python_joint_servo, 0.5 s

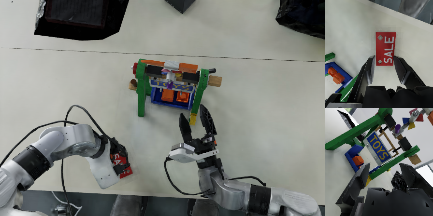R joints -48 -50 81 -30 15 33 -59, 313 -36 114, 93 37 7, 16 -55 82, 67. L joints -63 81 -74 -10 5 -35 -55, 194 138 35, -10 -35 -93, -45 85 -27, 38. Camera 145 19 834, 24 2 -97, 10 -100 0
right.servo_j([-0.840, -0.878, 1.417, -0.518, 0.261, 0.573, -1.024])
right.gripper.move(0.067)
left.servo_j([-1.091, 1.410, -1.295, -0.176, 0.079, -0.609, -0.961])
left.gripper.move(0.038)

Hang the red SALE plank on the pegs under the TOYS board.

right.servo_j([-0.712, -1.155, 1.399, -0.568, 0.091, 0.360, -1.039])
right.gripper.move(0.068)
left.servo_j([-0.938, 1.478, -1.198, -0.516, 0.139, -0.042, -0.431])
left.gripper.move(0.000)
